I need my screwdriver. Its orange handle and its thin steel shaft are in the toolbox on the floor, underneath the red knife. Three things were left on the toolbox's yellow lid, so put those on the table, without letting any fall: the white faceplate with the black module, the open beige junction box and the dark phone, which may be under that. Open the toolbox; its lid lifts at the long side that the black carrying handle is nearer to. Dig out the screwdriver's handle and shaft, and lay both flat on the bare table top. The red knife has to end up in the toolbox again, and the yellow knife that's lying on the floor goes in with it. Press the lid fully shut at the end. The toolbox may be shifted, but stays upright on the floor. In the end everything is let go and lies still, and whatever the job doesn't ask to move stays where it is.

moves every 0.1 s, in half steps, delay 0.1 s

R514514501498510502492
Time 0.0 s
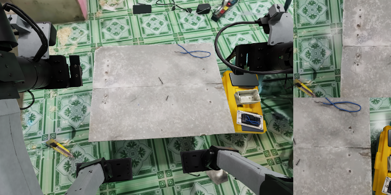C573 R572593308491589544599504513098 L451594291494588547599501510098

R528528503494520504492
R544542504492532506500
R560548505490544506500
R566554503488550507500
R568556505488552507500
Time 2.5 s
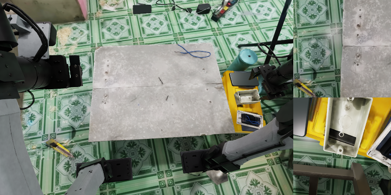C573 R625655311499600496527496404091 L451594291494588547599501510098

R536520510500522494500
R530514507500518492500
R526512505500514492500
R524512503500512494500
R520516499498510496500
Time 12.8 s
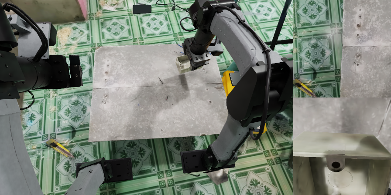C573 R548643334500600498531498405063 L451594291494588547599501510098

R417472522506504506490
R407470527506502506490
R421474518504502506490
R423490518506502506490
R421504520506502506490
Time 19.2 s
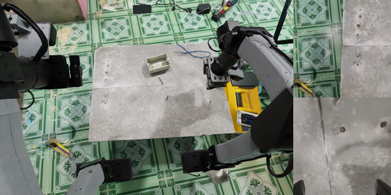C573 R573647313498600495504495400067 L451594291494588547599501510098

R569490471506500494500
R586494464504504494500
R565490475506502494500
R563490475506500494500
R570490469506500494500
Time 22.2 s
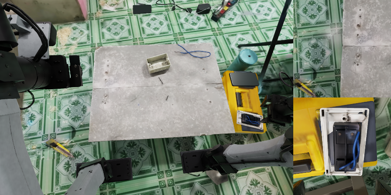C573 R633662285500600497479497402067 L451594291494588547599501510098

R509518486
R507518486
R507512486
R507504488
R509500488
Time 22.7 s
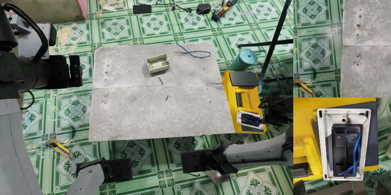C573 R633664285500600497479497402067 L451594291494588547599501510098

R509500488
R509500488
R509500488
R509500488
R509500488
R506500492
R504500496
hold
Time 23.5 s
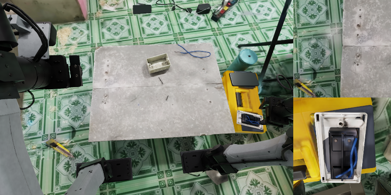C573 R634664284501600496479496402067 L451594291494588547599501510098

hold
hold
R498524498500502500500
R496544500
R490544496
R490540494
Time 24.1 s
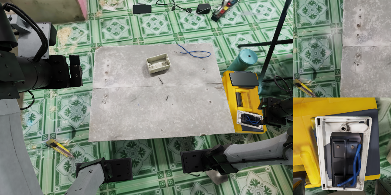C573 R633670283502600496479496402067 L451594291494588547599501510098

R496534498500504500500
R496532498
R494530496
R498524498
R498520498
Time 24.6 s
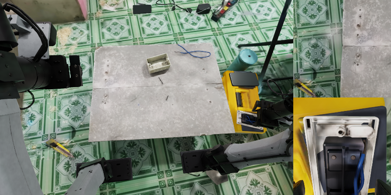C573 R633677283502600496479496402067 L451594291494588547599501510098

R498512498
R498512496
R500514498
R498518496
R498514496
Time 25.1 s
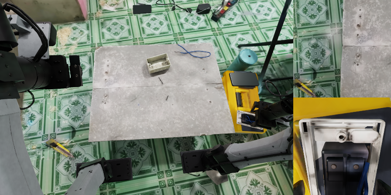C573 R633679283502600496479496402067 L451594291494588547599501510098

R498506498
hold
hold
hold
R500500500500502500460
R500500500500502500460
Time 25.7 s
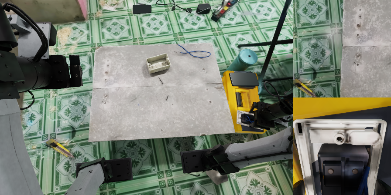C573 R633680283501600496479496402046 L451594291494588547599501510098

R500500500500502500460
R500500500500502500465
R500500500500502500465
R500500500500502500465
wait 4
R498468502500498500490
R498434504500494500490
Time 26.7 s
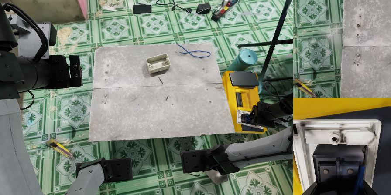C573 R633680282501600495479495402036 L451594291494588547599501510098

R493388512504488498490
R501350528510482490490
R482344539517472485490
R452358538517466487490
R431398527512464491490
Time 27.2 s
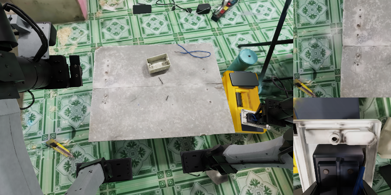C573 R624658281497600491486491401036 L451594291494588547599501510098

R429428523512468493490
R423452514510472496490
R434470505506478500490
R434474503508480500490
R424474502508480500490
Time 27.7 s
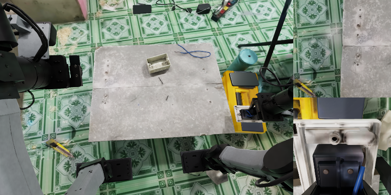C573 R610649282501600494504494400036 L451594291494588547599501510098

R408472502508478502490
R430476505508484500490
R430478503508486502490
R422478500506486502490
R410474498506482504490
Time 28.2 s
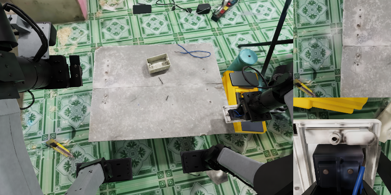C573 R596646282502600495517495402036 L451594291494588547599501510098

R430478501508488502490
R430480501508488504490
R422480496506486504490
R408478496506484504490
R428480496506490504490
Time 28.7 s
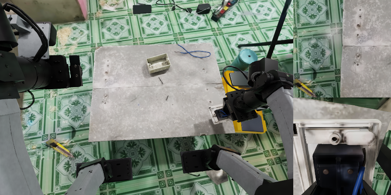C573 R579643282502600497531496405036 L451594291494588547599501510098

R430482495506492504490
R422478494506490506490
R412474494506486506490
R432476499508490506490
R430470503510492506490
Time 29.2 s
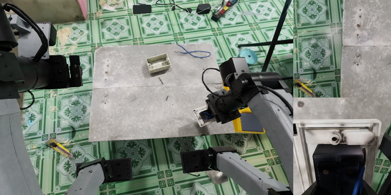C573 R566642280502600495540495408036 L451594291494588547599501510098

R422464506510488506490
R410460506510486506490
R428468506508492506490
R428472502506492508490
R420470502504488508490
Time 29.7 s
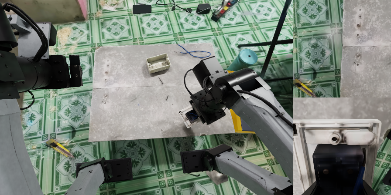C573 R552639280502600498549497413036 L451594291494588547599501510098

R408466502504484508490
R426470500504490508490
R426478498504490508490
R418484498504486508490
R404488499504480508490
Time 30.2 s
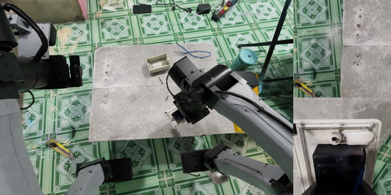C573 R536637279502600497559496420036 L451594291494588547599501510098

R424488500504486508490
R432506503504486510490
R432524501506484510490
R426540498504480508490
R452530490498484504490
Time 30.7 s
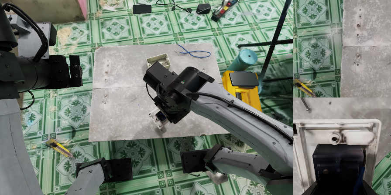C573 R523642280498600501567502426036 L451594291494588547599501510098

R475546487496488500490
R483554489498490502490
R485560487498488502490
R489550485496488500490
R491538488498488502490
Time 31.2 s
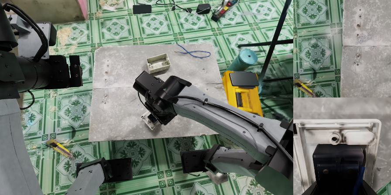C573 R519654280499600500570501428036 L451594291494588547599501510098

R492532490498490502490
R495526488498490502490
R495518488498490502490
R494514490498488502490
R494514490498488502490
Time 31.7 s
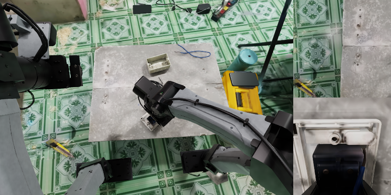C573 R519659280498600501570502429036 L451594291494588547599501510098

R494516490498488502490
R494516490498490502490
R494514490498490502490
R494508490498490502490
R494502490498490502490
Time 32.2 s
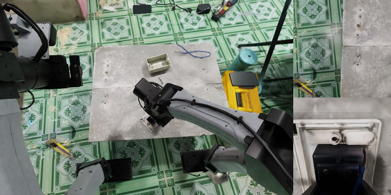C573 R519662280498600501571502429036 L451594291494588547599501510098

R494502490498490500490
R494502490498490500490
R494502490498490502490
R494502492498490502490
R494502490498490500490
R494502490498492500490
R494502492498492500490
R494502490498492500490
R494502492498492500490
R494502492498492500490
R494502492498492500490
R494502490498492500490
R494502492498492502490
R494500492498492502526
R496498492498492500526
R496498492498492500522
R494496494498492502500
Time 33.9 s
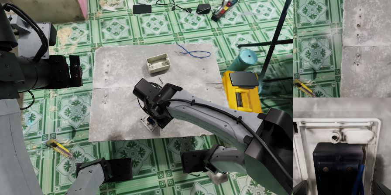C573 R519662280498600500572501430061 L451594291494588547599501510098

R494464494498496502500
R494430494498498502500
R509400514502506504537
R520382535510512510537
R542412546511514511517
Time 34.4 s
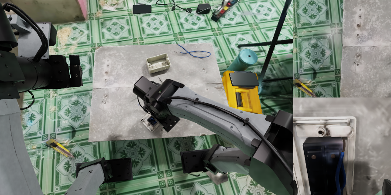C573 R524652278504600495569494428097 L451594291494588547599501510098

R553450553512512509500
R566476549508508504500
R550484532506502502500
R557488527506500500500
R567492527504502498500
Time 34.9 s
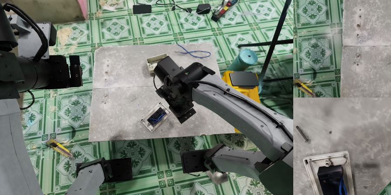C573 R536648288502600498560498420098 L451594291494588547599501510098

R580494534504504498500
R559492525
R559492527506498498500
R565492531506500498500
R578494536506504498500
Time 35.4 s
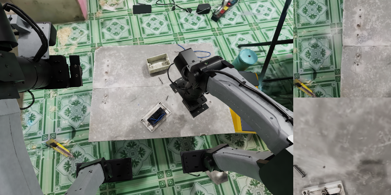C573 R550649295503600497552496415098 L451594291494588547599501510098

R557494527506500498500
R557496527504498496500
R565498531504500496500
R578498540504504496500
R556496533
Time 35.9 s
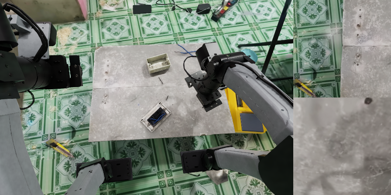C573 R564651299504600497546495411098 L451594291494588547599501510098

R556492539504500496500
R562488549508502496500
R575488558508506494500
R558486545508500496500
R558486545508500496500
